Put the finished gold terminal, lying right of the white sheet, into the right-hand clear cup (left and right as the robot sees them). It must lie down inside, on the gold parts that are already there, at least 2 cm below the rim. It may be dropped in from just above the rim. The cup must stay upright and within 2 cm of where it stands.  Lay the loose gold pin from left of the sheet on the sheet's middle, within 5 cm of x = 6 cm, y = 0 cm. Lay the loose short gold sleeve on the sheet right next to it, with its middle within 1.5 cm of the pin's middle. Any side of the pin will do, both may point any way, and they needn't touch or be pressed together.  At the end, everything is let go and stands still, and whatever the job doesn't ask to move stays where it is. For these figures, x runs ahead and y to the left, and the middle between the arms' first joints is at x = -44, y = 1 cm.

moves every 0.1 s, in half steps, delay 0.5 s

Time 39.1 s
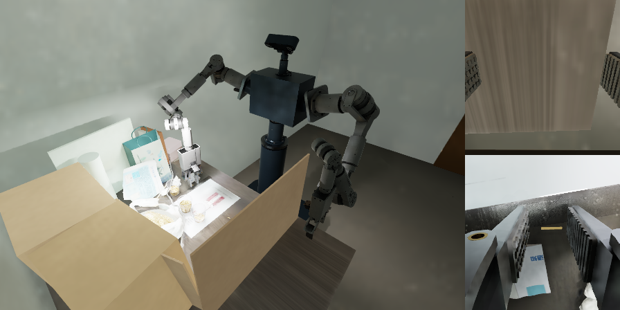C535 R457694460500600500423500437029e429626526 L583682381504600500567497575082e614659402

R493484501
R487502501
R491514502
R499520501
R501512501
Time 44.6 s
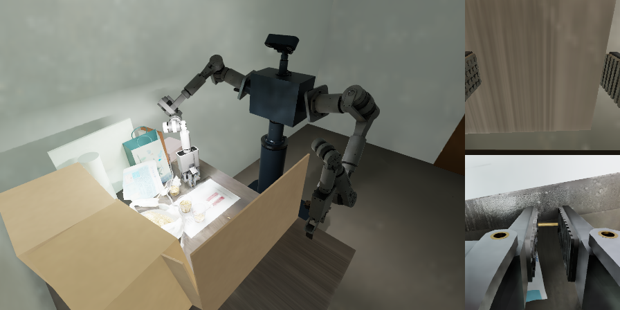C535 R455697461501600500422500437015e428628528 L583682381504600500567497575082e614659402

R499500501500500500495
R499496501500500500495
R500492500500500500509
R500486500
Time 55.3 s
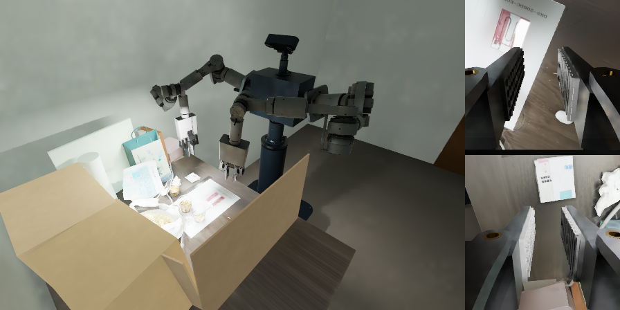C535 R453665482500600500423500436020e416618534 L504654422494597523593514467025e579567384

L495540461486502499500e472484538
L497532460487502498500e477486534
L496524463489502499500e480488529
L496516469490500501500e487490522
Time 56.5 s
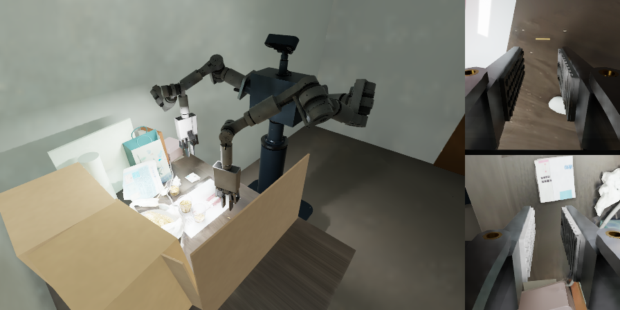C535 R453665482500600500423500436020e416618534 L501680409499600501591501458025e562557405

L500534500
L503552500
L504564502499502499500
L505550503
L504530502
L503514500
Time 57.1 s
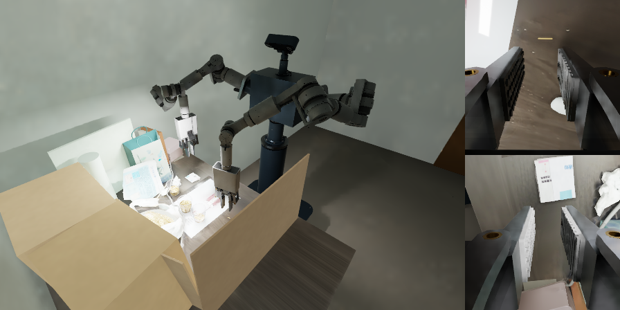C535 R453665482500600500423500436020e416618534 L500682409499600501591501458025e561558405

L501504501
hold
hold
L501502499
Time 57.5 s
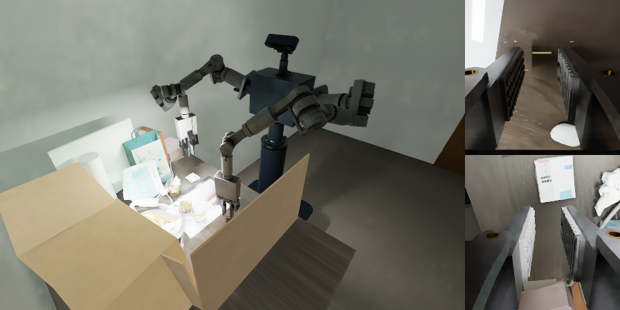C535 R453665482500600500423500436020e416618534 L501693410500600500590500457025e558564406

L500504497
L499506499
L501506499
L501504499
L500504500
L501504499
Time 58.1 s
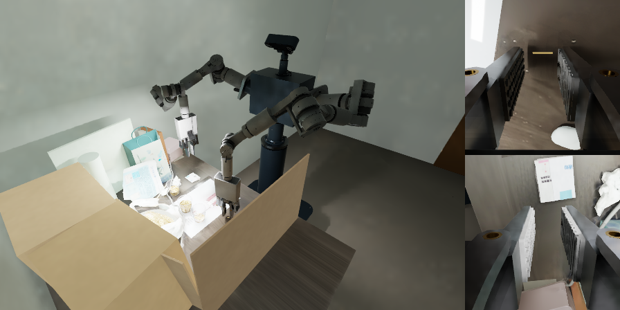C535 R453665482500600500423500436020e416618534 L501694410500600500590500457025e558565406

L501506499
L499506499
L500504500
L501504499
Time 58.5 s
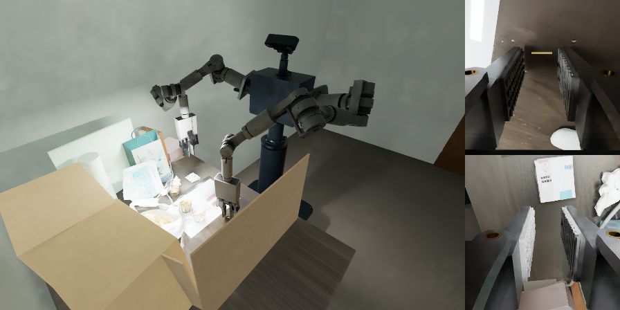C535 R453665482500600500423500436020e416618534 L501695409500600500590500457025e558566406

L501504499
hold
L500504500
L500506500
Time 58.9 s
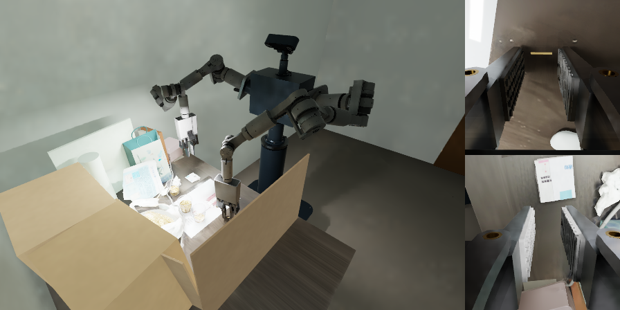C535 R453665482500600500423500436020e416618534 L501696409500600500590500457025e557567406

hold
L500504500
L500504500
hold
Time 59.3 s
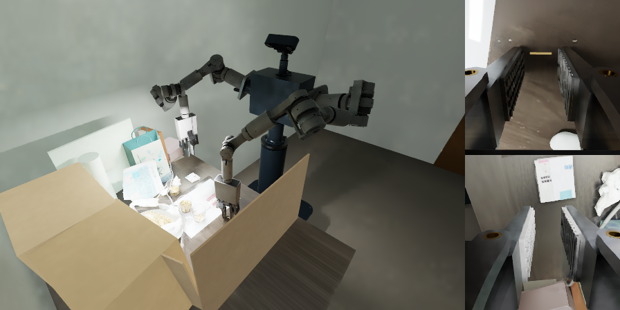C535 R453665482500600500423500436020e416618534 L501696409500600500590500457025e557567406

L500502500
L500504500
L500500500
L500500500
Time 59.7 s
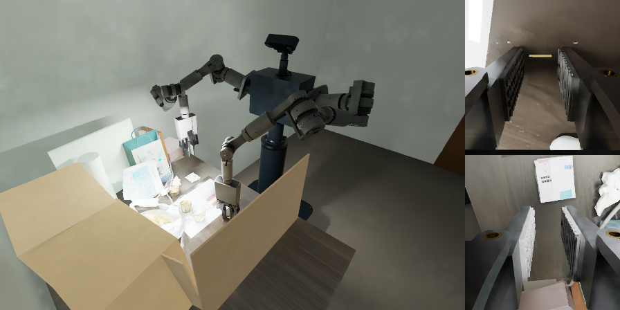C535 R453665482500600500423500436020e416618534 L501697409500600500590500457025e557568406

L500500500
L501498501
L503496500
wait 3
L500502500
hold
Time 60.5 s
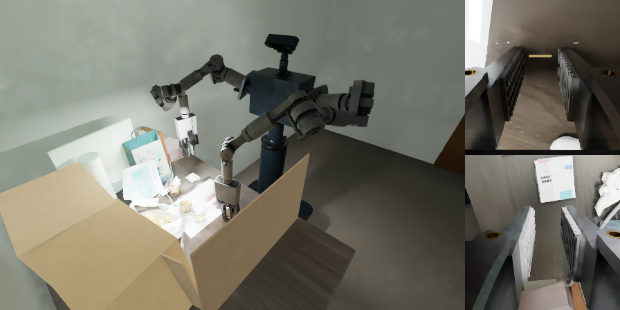C535 R453665482500600500423500436020e416618534 L501697409500600500590500457025e557568406

L500502500500500500495
L500502500500500500495
L500500500500500500495
L500500500500500500495
L500500500500500500495
L500500500500500500495
L500500500500500500495
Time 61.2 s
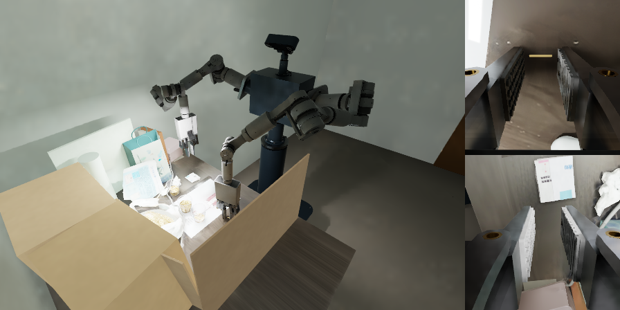C535 R453665482500600500423500436020e416618534 L501697409499600500590501456022e557568406

L500500500500500500495
L500500500500500500495
L500500500500500500495
L500500500500500500495
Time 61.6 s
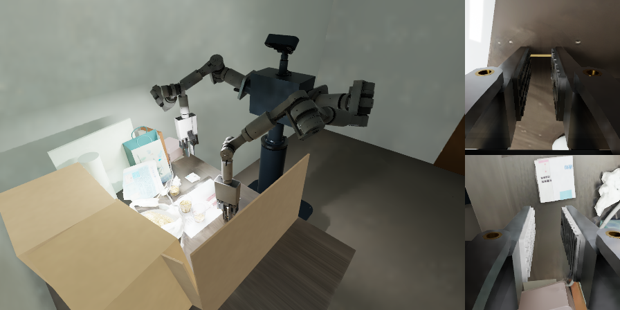C535 R453665482500600500423500436020e416618534 L501697409499600500590501456015e557568406

L500500500500500500495
L500500500500500500509
hold
hold
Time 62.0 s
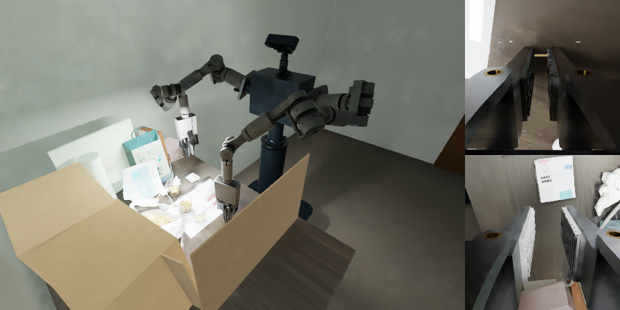C535 R453665482500600500423500436020e416618534 L501697409499600500590501456009e557568406

hold
L500490500
L499478501
L481474517
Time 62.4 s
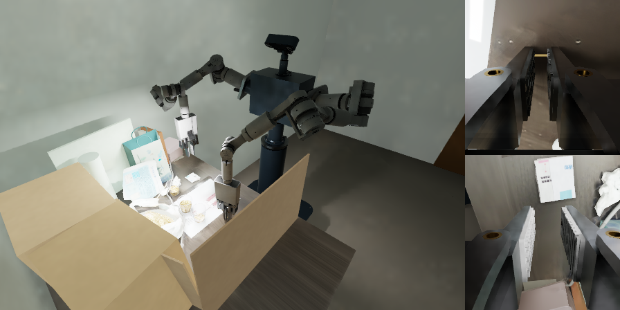C535 R453665482500600500423500436020e416618534 L501697409499600500590501456009e557568406

L463470533
L443482551
L433496563
L437500564
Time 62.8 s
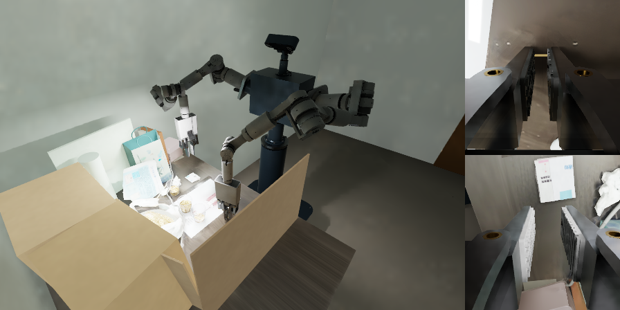C535 R453665482500600500423500436020e416618534 L502697409500600500590500456009e557568407

L440500559
L448504549
L458510543
L473520527
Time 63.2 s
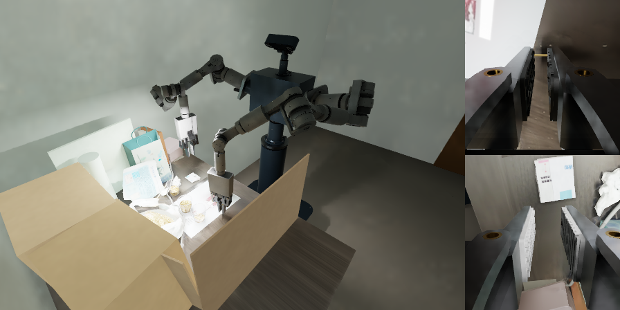C535 R453665482500600500423500436020e416618534 L493691416500600499590500457009e553568413

L485530516
L494524508
L500516503
L501508501
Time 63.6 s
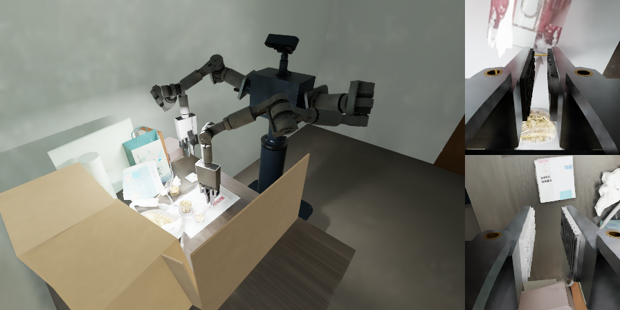C535 R453665482500600500423500436020e416618534 L480692428500600499590500457009e546577424

hold
hold
hold
L500500500500500500514
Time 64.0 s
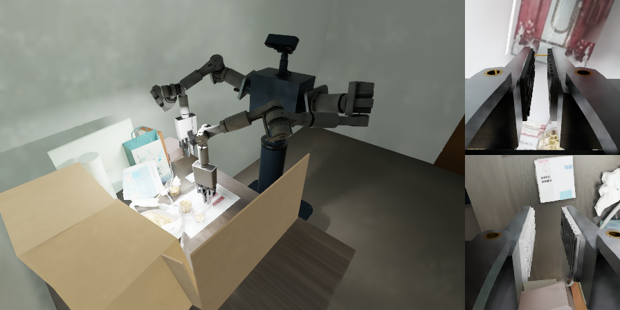C535 R453665482500600500423500436020e416618534 L477696431499600500590501457009e544584429

L500500500500500500509
L500500500500500500506
hold
hold
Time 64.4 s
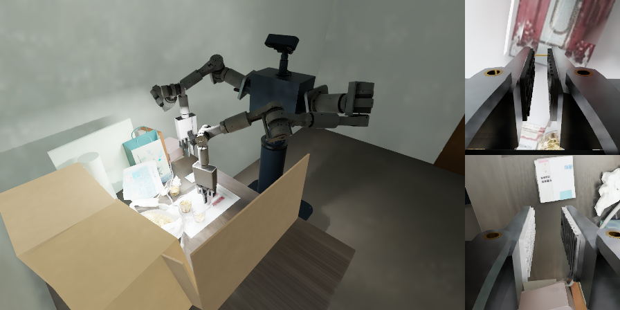C535 R453665482500600500423500436020e416618534 L477697431500600500590500457009e544585429

hold
L500484500
L500468500
L525454483500496500500
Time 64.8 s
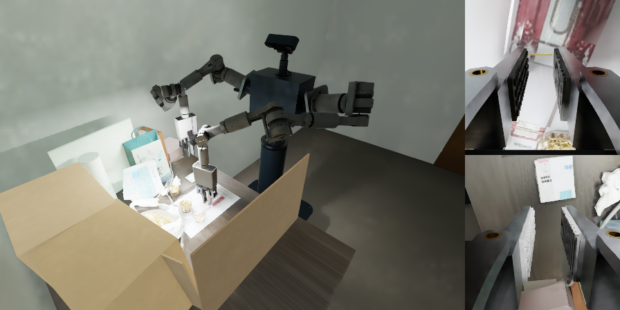C535 R453665482500600500423500436020e416618534 L477697431500600500590500457019e544584429

L552448465500492500500
L577466445500468500500
L590490436499442501500
L590496436500436500495
L584498441500434500495
L581498444500434500500
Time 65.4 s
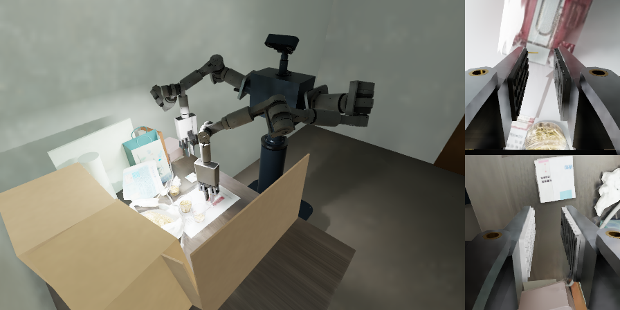C535 R453665482500600500423500436020e416618534 L482691430500600500591500459019e546576425

L588498440500434500500
L597500432499448499500
L603500429499466499500e557464449
L593500436500482500500e558474445
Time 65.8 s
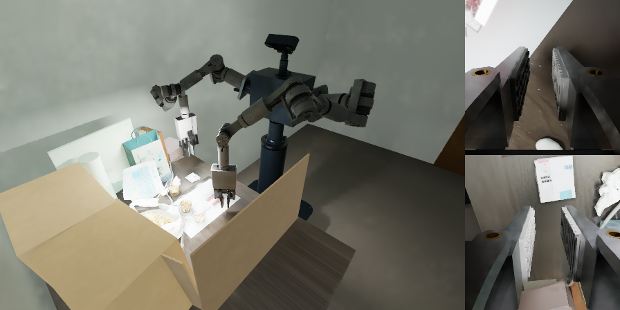C535 R453665482500600500423500436020e416618534 L500688417500600500600500500015e555559414

L584502444
L565514458
L546526470
L522528486
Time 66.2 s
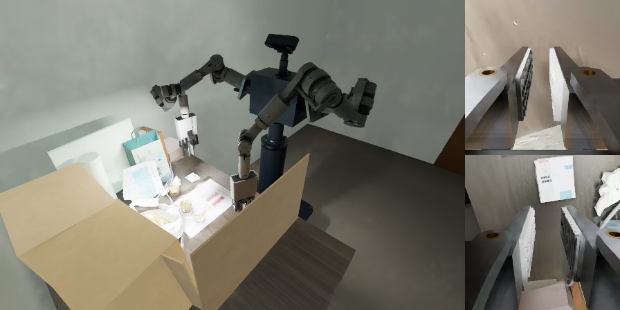C535 R453665482500600500423500436020e416618534 L519689404500600500591500542013e564549408

L509526498
L501514499
hold
hold
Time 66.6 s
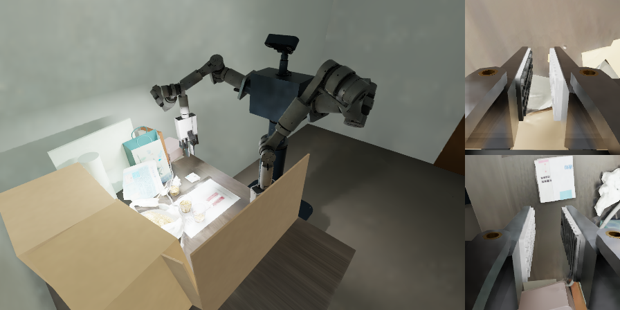C535 R453665482500600500423500436020e416618534 L535690393499600500588501547013e573545399

hold
hold
L500502500
L500504500
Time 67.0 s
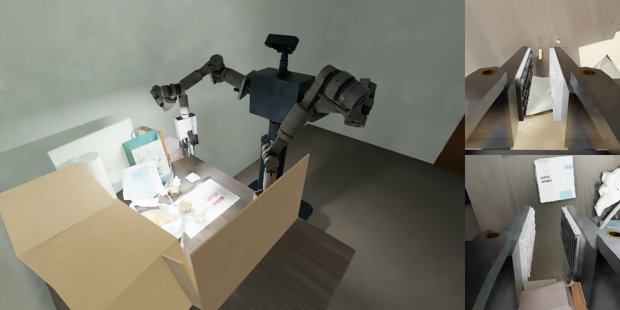C535 R453665482500600500423500436020e416618534 L537694392500600500588500547013e572548397

L500504500
L501504501
hold
L500504500
L500506500
L500506500
L500504500
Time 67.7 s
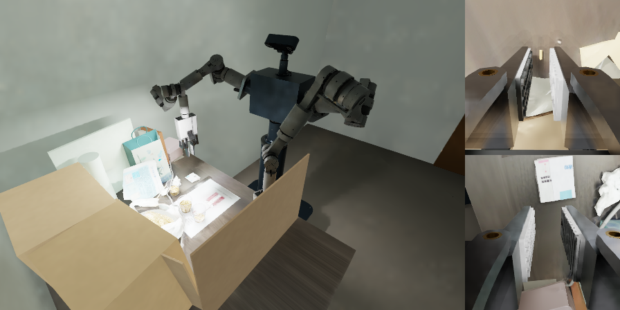C535 R453665482500600500423500436020e416618534 L537695392499600500588500547013e572548397

hold
L500504500
L500506500
hold
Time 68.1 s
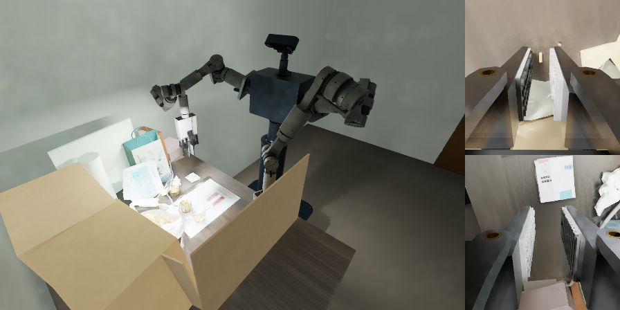C535 R453665482500600500423500436020e416618534 L537696392499600500588500547013e572549397

L500502500
L500504500
hold
L500504500
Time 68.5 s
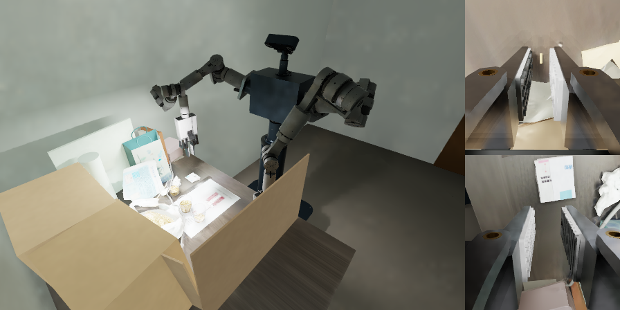C535 R453665482500600500423500436020e416618534 L537696392499600500588500547013e571549397

L500504500
hold
L500504500
L500506500
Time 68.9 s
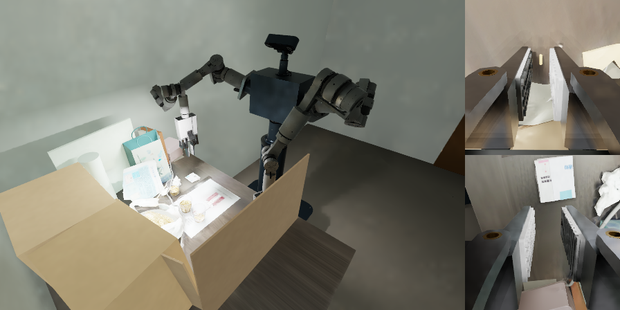C535 R453665482500600500423500436020e416618534 L537697392499600500588500547013e571550397

L500500500
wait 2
L500498500
L501496501
hold
L499502499
L500504500
L500502500500500500487
L500500500500500500487
L500500500500500500495
L500500500
hold
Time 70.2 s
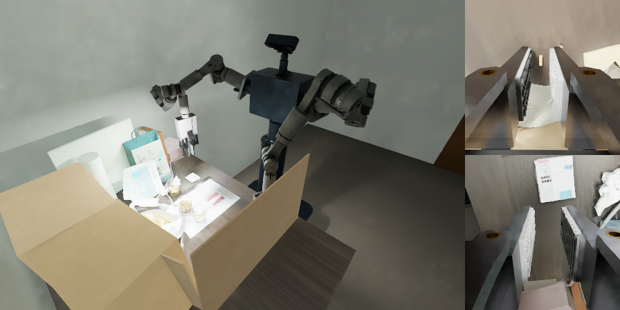C535 R453665482500600500423500436020e416618534 L537698392499600500588500547013e571550397

hold
L497500503500496500500
L495500507500492500500
L491500514500480500500
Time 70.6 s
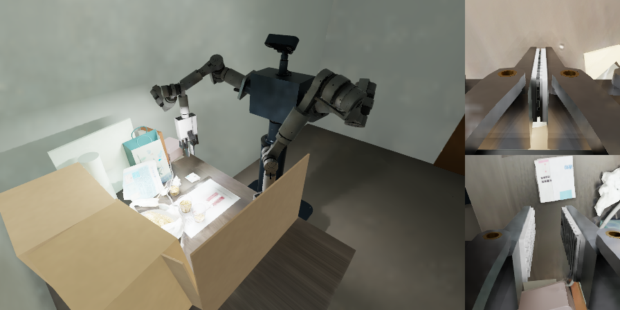C535 R453665482500600500423500436020e416618534 L537698392499600500588501547000e570550398

L486500518500468500500
L485500519500466500500
L482498522499466501500
L500500500500500500500
L500500500500500500500
L491504511501476501500
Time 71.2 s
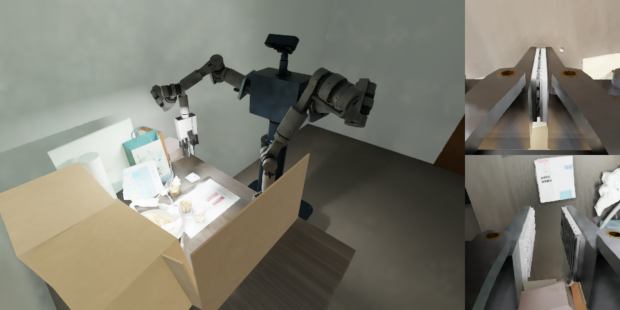C535 R453665482500600500423500436020e416618534 L537698393500600499582500558000e569550400

L494502508
hold
hold
hold
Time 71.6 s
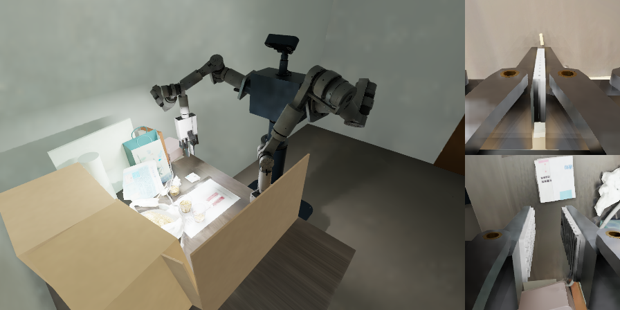C535 R453665482500600500423500436020e416618534 L535697394500600499575501566000e567549403

L500486500500502500500
L499472501500506500500
L496474501500540500518
L494482503500572500518
